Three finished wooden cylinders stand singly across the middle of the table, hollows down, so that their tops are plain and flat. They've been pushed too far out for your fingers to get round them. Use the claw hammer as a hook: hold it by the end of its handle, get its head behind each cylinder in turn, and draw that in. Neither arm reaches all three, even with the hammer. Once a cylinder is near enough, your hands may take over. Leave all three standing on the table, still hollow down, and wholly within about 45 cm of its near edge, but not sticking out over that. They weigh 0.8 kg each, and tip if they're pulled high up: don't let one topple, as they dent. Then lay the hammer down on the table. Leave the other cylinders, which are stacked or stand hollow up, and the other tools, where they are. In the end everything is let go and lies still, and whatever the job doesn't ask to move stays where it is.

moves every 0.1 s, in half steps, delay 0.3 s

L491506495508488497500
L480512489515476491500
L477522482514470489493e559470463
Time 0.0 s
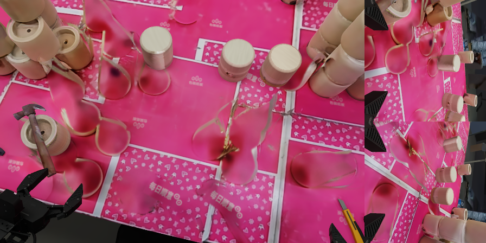C572 R612698248478558579597502525108e564672136 L417702276531559574592501461108e407656144

L477524484515468493493e521450470
L482528481515470495490
L484530480515472493492
L483528483515472495491e501486494
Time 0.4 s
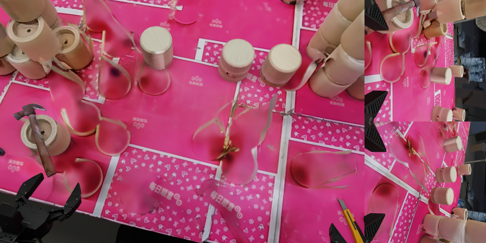C572 R612698248478558579597502525108e564672136 L413703276519549585597502478106e416654139

L481528485516472497494e496496499
L485530486516472497493
L484530489516472499495
L483526493518470501492e505536515
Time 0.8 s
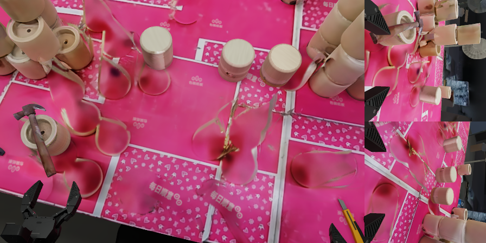C572 R612698248478558579597502525108e564672136 L408707273500536593600501500095e419649136

L483528495518472501494e500542522
L489528498516476501492
L488524500513478502495
L490520500511482502500e498536523
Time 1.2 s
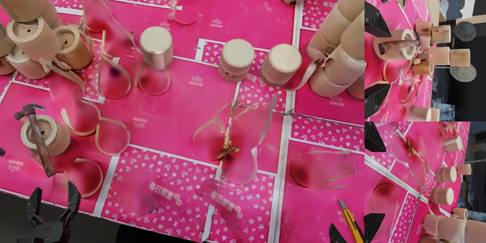C572 R612698248478558579597502525108e564672136 L403711271479523595598501522087e421655138

L496512501506492501500e474516517
L500512502504494501495
L496510501504490501495
L496510501506490501500e483520519
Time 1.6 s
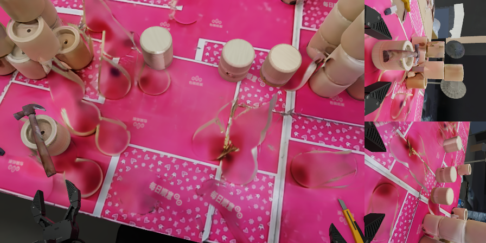C572 R612698248478558579597502525108e564672136 L400715270465514592593500536082e422663143

L494508501506490501500e467518522
L499512504505492503500
L500510502504492501500
L498506500e484510513
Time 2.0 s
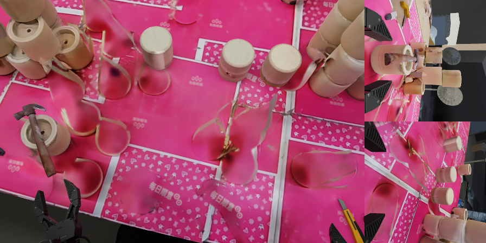C572 R612698248478558579597502525108e564672136 L398717270458510590591500542077e420666145

Le477502510
L502502502
hold
hold
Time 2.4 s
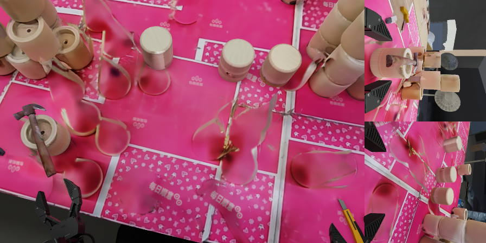C572 R612698248478558579597502525108e564672136 L398718270454508588589500546077e418669148

hold
hold
L491504518502502500495
L482508538502502502495
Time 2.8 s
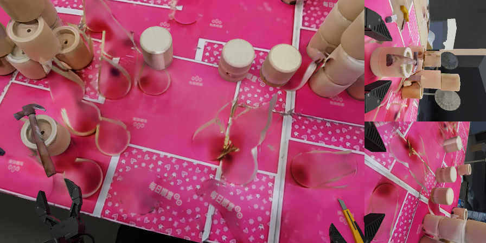C572 R612698248478558579597502525108e564672136 L398718270454508589589500546077e416669149

L476508549500502502490e446520542
L476510547500502500493e437516545
L482508548500504502489
L482508546500502500492
L487502529500500500495
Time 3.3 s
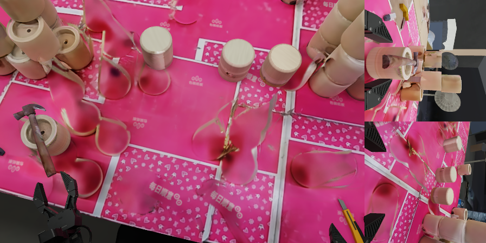C572 R612698248478558579597502525108e564672136 L393720277455507589589500546070e411672154

L488498524500500502492e470504525
L488502526500500502493e468504528
L491500528502502502495
L494502515
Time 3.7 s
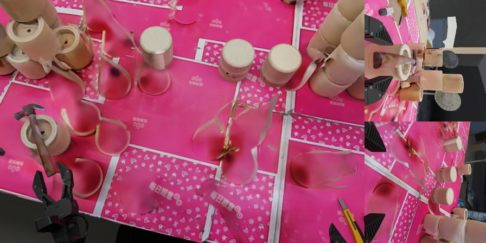C572 R612698248478558579597502525108e564672136 L390721285455508589589500545061e406675160

L496500513500500500493
L494500515500500500493
L494500515500502500495
L494500513
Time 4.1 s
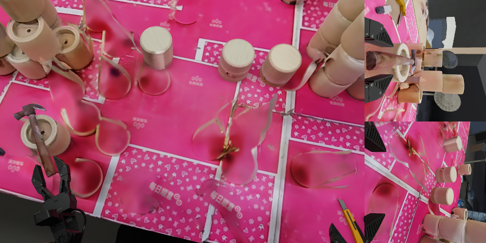C572 R612698248478558579597502525108e564672136 L388722289455507589589500545054e402676164

L494500511
L494500511
L494500511
L495500509
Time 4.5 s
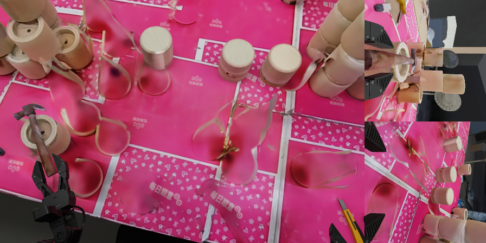C572 R612698248478558579597502525108e564672136 L387722291456507589590500544049e401676166

L497498505500500500460
L498500502500500500460
L500498502500500500461
L500498502500500502476
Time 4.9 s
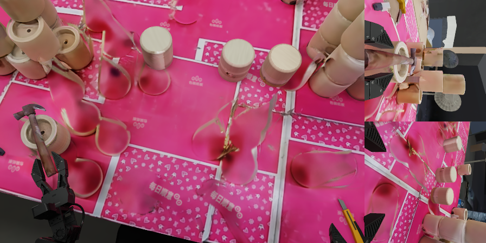C572 R612698248478558579597502525108e564672136 L387722293456507589590500544044e401677167

L500498502500500502476
L500498502500500500476
hold
hold
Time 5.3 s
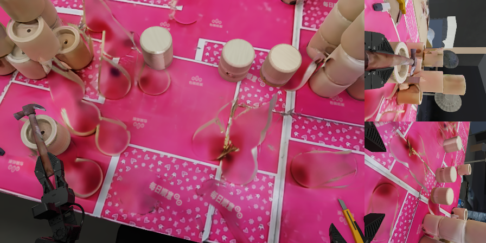C572 R612698248478558579597502525108e564672136 L386722293455507589589500545025e401677167

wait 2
L502472502
L504446501
L522424512500504500490
L537418526500508498490
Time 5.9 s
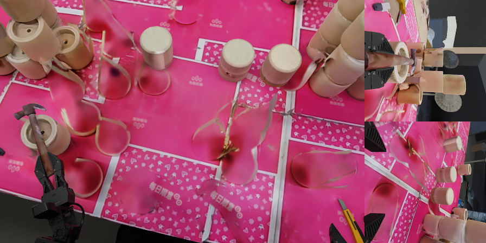C572 R612698248478558579597502525108e564672136 L386722293455508589589500545025e400676167

L559422536497512496490
L572428542495514497490
L579428547495516495490e482496515
L579428547495514495490e486504523
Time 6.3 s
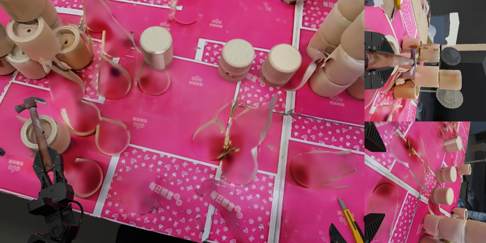C572 R612698248478558579597502525108e564672136 L392710296458512590591501542025e395671164

L578424550495514497490
L580420551497514496490
L578420552497514496490
L580422551497514496490
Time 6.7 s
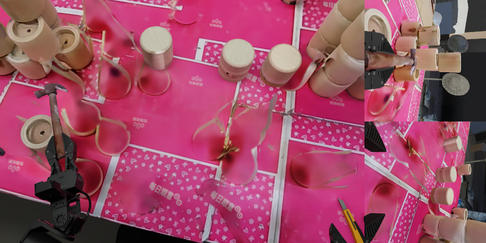C572 R612698248478558579597502525108e564672136 L407700305468520593595501532025e391670168

L580422549497514496490
L580420551497514496490
L571432547498514498490
L562442544500512498490e523536585
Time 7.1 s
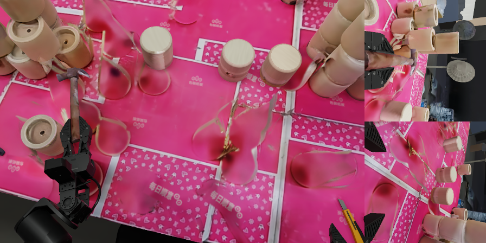C572 R612698248478558579597502525108e564672136 L423689314478528593597501523025e387674181

L555458537498508498490e530532578
L557468539498508498490
L558480543498510498490
L558486541496510499490
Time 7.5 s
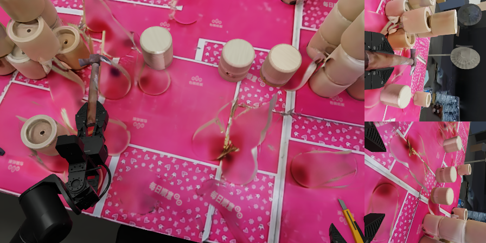C572 R612698248478558579597502525108e564672136 L438680322487534593599501514025e390681198

L558488541494510499490
L562486542496510499490
L558486541496510499490
L559490538493510497490
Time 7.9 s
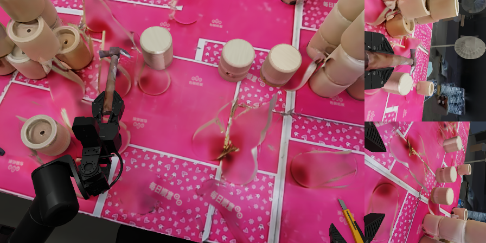C572 R612698248478558579597502525108e564672136 L450679329494539592600501506025e396685213

L560490540494508499490e554504564
L560490540496510499490
L562490540494510499490
L562490540494510499490
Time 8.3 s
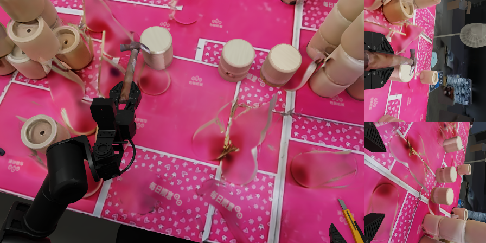C572 R612698248478558579597502525108e564672136 L462678337501544590600501498025e404686227

L561488538494510499490
L559490538494510499490
L562490540494510499490
L561490538494510501490
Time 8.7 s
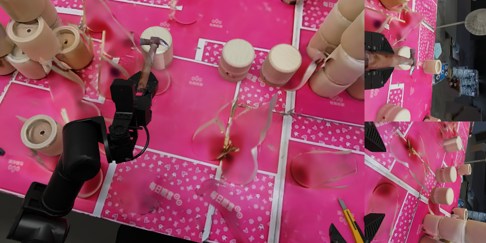C572 R612698248478558579597502525108e564672136 L475678344508549587600501491025e414685239

L563492538494510501490
L559492536494510499490
L550490532494508501490
L535490524496506501490
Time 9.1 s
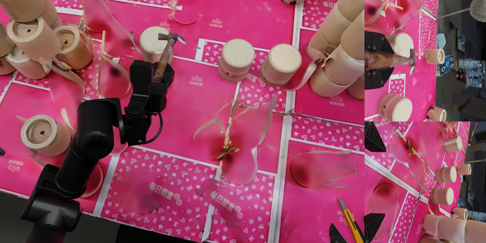C572 R612698248478558579597502525108e564672136 L487678351514554583599501483025e422680249

L532490519
L527492516498504500490e500476524
L527490514e496474525
L517490515500502500490
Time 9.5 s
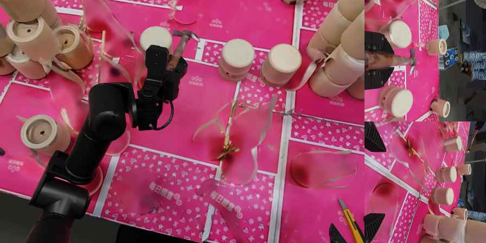C572 R612698248478558579597502525108e564672136 L496678357518558580597501478025e428675257

L512492512
L514492510500502500490
L514490508
L514490508500502498490e494482513
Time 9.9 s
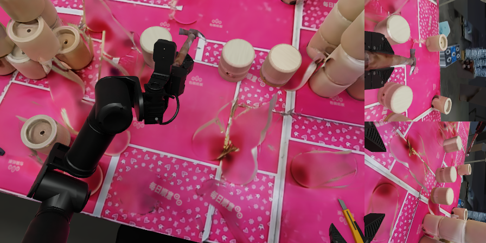C572 R612698248478558579597502525108e564672136 L500679359519559578597501475025e428672260

L514492508e493480515
L508490511500502500490
L505492507
L503490504
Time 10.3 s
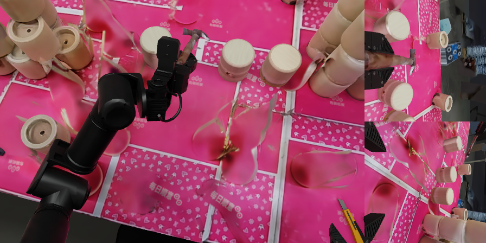C572 R612698248478558579597502525108e564672136 L502679360521560577596500474025e428670262

L500492502
L500492502
L500492502
L500492502
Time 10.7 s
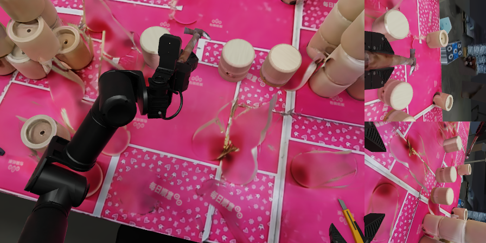C572 R612698248478558579597502525108e564672136 L503678361521561576596500473025e428668264

L500492502
L500494502
L500496502
hold
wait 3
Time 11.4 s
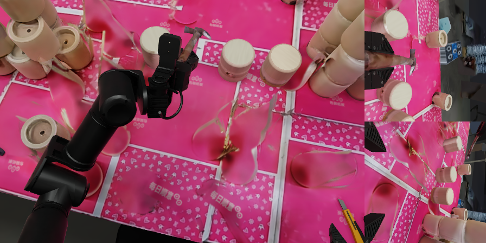C572 R612698248478558579597502525108e564672136 L503678361522560577596500473025e428668264

L495522519502496500490
L490546538502492500490
L491550530498492502490
L492554526496494503490
L496556535498492500490
L495546529498494500490
L497548527500494500490
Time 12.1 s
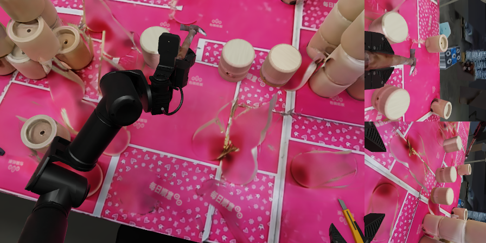C572 R612698248478558579597502525108e564672136 L501684368518559579597500478025e429668263

L496552535502492500490
L494550523498494500490e505494505
L496554521498494500490e507494507
L491554532500492502490
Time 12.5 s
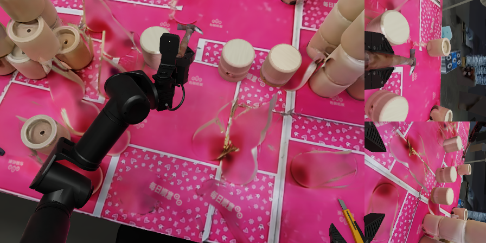C572 R612698248478558579597502525108e564672136 L499695376513558580599500484025e431668264

L492550524498494502490
L495552519498494500490
L490556526502490500490
L493544515500492500490
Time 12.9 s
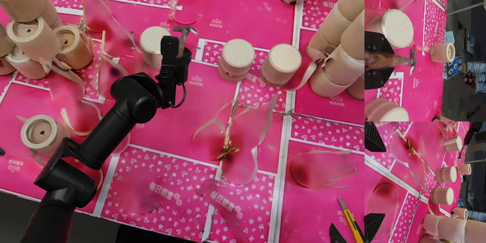C572 R612698248478558579597502525108e564672136 L498704380509559580599500488025e433668264

L493546509498494500490
L493550515500492500490
L490554514498490502490
L490550512498492502490
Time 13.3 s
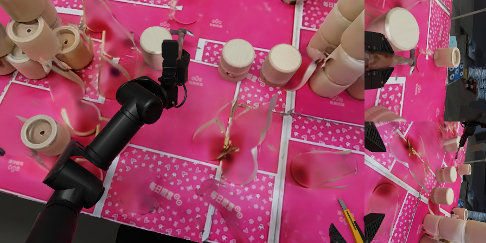C572 R612698248478558579597502525108e564672136 L496713384505559581600500494025e438668264

L492536501504496501490
L492528487510498500490
L494530479510500500490e477524484
L494532477508500501490e477520486
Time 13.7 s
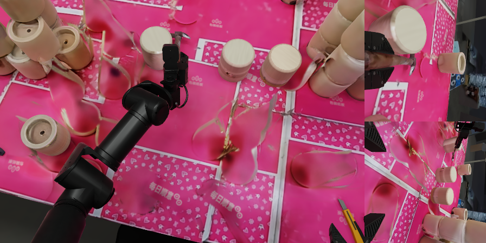C572 R612698248478558579597502525108e564672136 L495722387500558581600500500025e444667264

L494528479511502504490
L496528478511502502490
L486524476
L476514476502500502490
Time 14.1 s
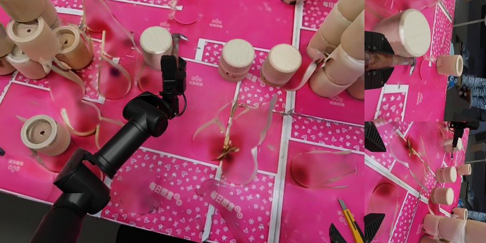C572 R612698248478558579597502525108e564672136 L493726384500552585600499501025e441671261

L461508474500494502490
L452510470500490502490
L447510462498480500490
L444510455498470500490e478520475
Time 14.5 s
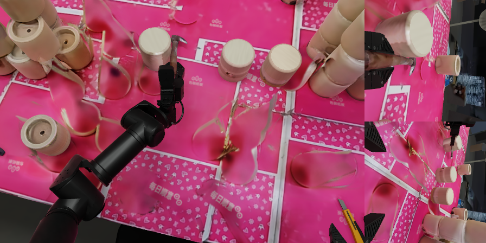C572 R612698248478558579597502525108e564672136 L491728380500548588600499500025e437676257

L451510450498466500490
L458514446498466502490
L465514439498468500490
L466512433498470500490
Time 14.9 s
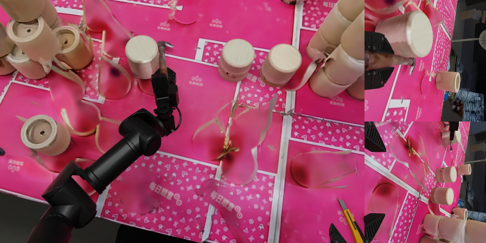C572 R612698248478558579597502525108e564672136 L481728373486548587599499516025e432680252

L464512431498480502490
L467512429498490502490
L478512455
L478512453
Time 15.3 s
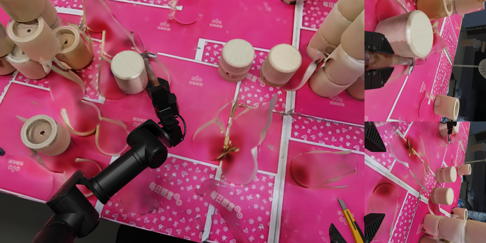C572 R612698248478558579597502525108e564672136 L474728361468548581593499538025e432684247

L471508440
L476510453
L474512454
L469508438
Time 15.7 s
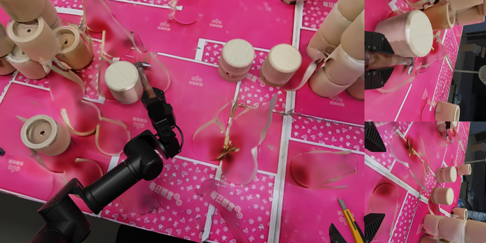C572 R612698248478558579597502525108e564672136 L469728352465548581592499540025e426686241

L474510454e480516453
L476512453e485518446
L471508440
L476512453
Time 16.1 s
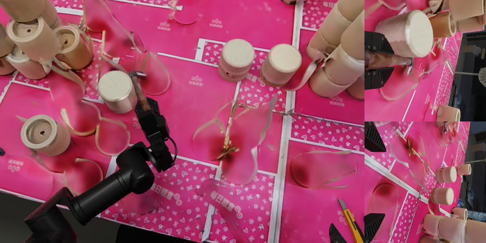C572 R612698248478558579597502525108e564672136 L464729342465548581592499540025e418688235

L472510454
L470506442e474508442
L474510454e488510443
L477512459
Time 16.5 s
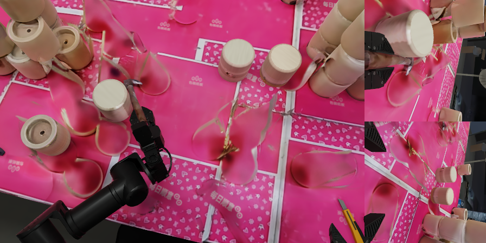C572 R612698248478558579597502525108e564672136 L461729334465548581592499540025e413690226

L476508457
L476510455
L480510467e497506458
L485510474e505508457
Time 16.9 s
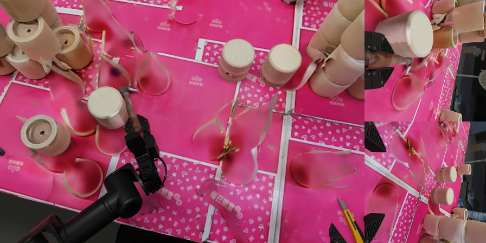C572 R612698248478558579597502525108e564672136 L457729326466548581592498540025e410691218

L485508474
L486508476
L486508480
L487508482e507504468
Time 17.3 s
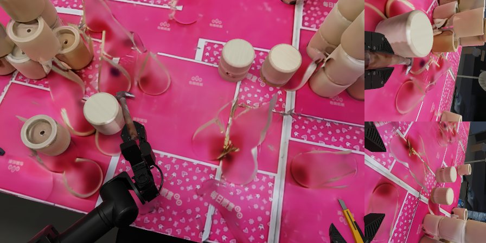C572 R612698248478558579597502525108e564672136 L454729320466548581592499540025e408691211

L487508482e510506464
L487508482
L489510484
L492510487
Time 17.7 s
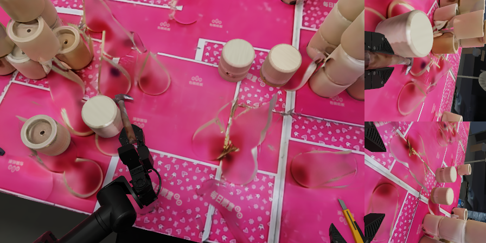C572 R612698248478558579597502525108e564672136 L453729318466548581592499540025e407691208

L492508489e507502483
L492508491e507502483
L493508493
L495508495
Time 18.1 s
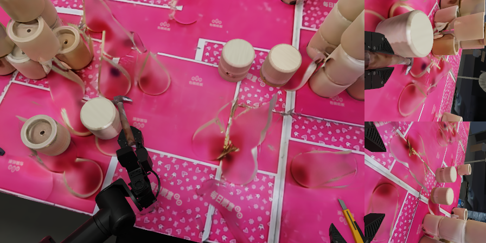C572 R612698248478558579597502525108e564672136 L452729316466548581592499540025e408692205

L495508493
L495508495
L495508495
L497506496
L497506496
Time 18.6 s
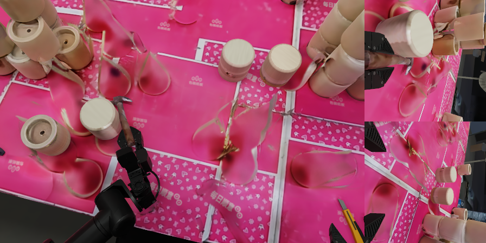C572 R612698248478558579597502525108e564672136 L452729316465548581592499540025e409692203

L508500513500502502490
L519496527505504503490
L540492507507516503490
L557490480504528499490e486494478
L559502463500530498490e478490469
L552510463502528498490
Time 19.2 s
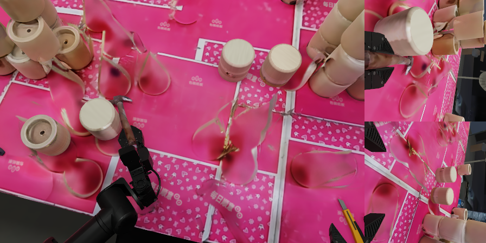C572 R612698248478558579597502525108e564672136 L453730317466547581592501538025e409692204

L540522471502522498490
L532536474500514498490
L519548480498508498490
L519562479493506497490
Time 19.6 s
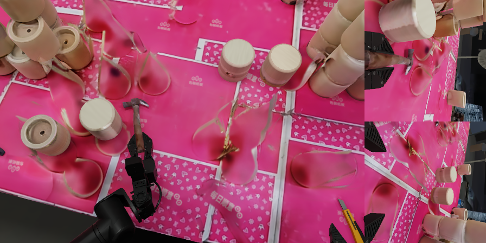C572 R612698248478558579597502525108e564672136 L463732311481546587598501520025e406691200

L517550481494504499490
L513542483494504499490e518506485
L512542486493504497490
L512544486494504499490
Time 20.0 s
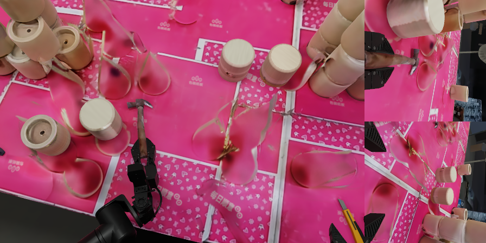C572 R612698248478558579597502525108e564672136 L464739309484545588598500517025e407691198

L510534488494504499490
L510530490494502499490
L510526490494502499490
L511526492494502499490
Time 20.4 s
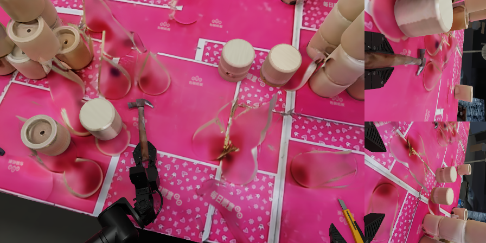C572 R612698248478558579597502525108e564672136 L465744307485547587599501517025e409692196

L509524492496504499490
L509524492496504499490
L509522492496504499490
L511522492494502499490
